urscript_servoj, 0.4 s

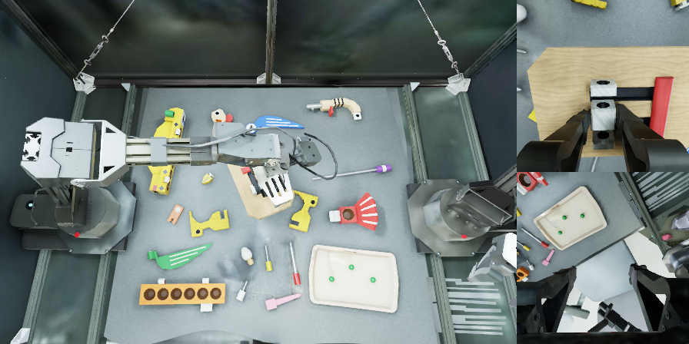R joints 52 -38 18 0 92 -1, -167 -343 317, -23 18 -95, -58 -81 -1, 60. L joints 7 23 -10 1 77 -17, 58 19 121, 1 0 -100, 92 40 1, 22. Camera -146 29 828, 32 1 -95, 1 -100 0
servoj([0.9042, -0.6597, 0.3058, 0.0048, 1.6072, -0.0192]) # right
rq_move(0) # right
servoj([0.1280, 0.4023, -0.1772, 0.0143, 1.3367, -0.3030]) # left
rq_move(162) # left

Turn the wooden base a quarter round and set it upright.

servoj([0.0690, 0.4168, -0.0788, 0.0236, 1.2360, -0.0689]) # left
rq_move(255) # left
